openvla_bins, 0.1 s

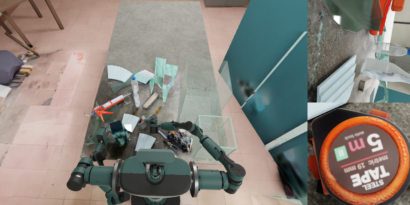R -84 173 1456, -31 14 94, 76 -55 33, 82. L -382 214 1359, 7 -58 81, -2 -81 -58, 86. Camera 1357, -1 -53 -85

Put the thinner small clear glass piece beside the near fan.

128 127 123 128 128 128 242 128 128 128 128 128 128 255
